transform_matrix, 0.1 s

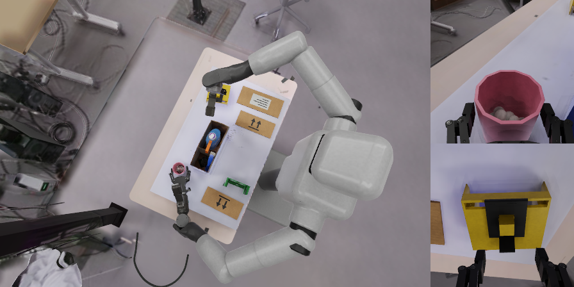R 503 -254 123, 6 -25 -97, 97 24 0, 55. L 517 186 46, 53 -81 -26, -84 -55 1, 72. Camera 313 192 1240, 8 -17 -98, -91 -42 0
right matrix: -0.230 0.971 0.063 0.503 0.938 0.238 -0.253 -0.254 -0.260 0.001 -0.966 0.123; gripper: 0.055
left matrix: 0.145 -0.837 0.528 0.517 -0.211 -0.548 -0.810 0.186 0.967 0.006 -0.256 0.046; gripper: 0.072

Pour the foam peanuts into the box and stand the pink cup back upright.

right matrix: -0.230 0.971 0.062 0.503 0.938 0.238 -0.252 -0.254 -0.259 0.000 -0.966 0.123
left matrix: 0.145 -0.837 0.528 0.517 -0.213 -0.548 -0.809 0.186 0.966 0.004 -0.258 0.046; gripper: 0.068
